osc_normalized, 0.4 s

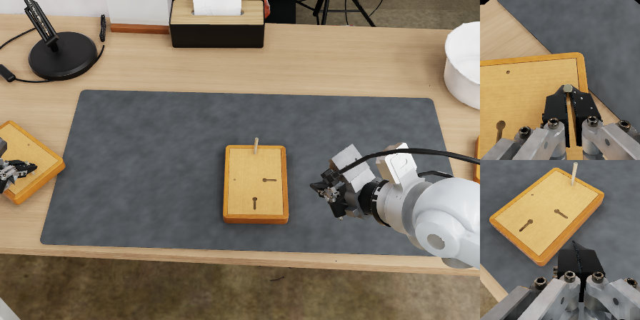R 591 -97 102, 58 49 -65, 65 -76 0, 0. L 657 425 51, 63 -38 -67, -58 -81 -8, 6. Camera 78 17 841, 61 2 -79, 3 -100 0

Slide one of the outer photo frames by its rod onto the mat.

[0.000, 0.000, 0.000, 0.000, 0.000, 0.000, 1.00, -0.085, -0.336, 0.001, 0.000, 0.000, 0.000, 1.00]
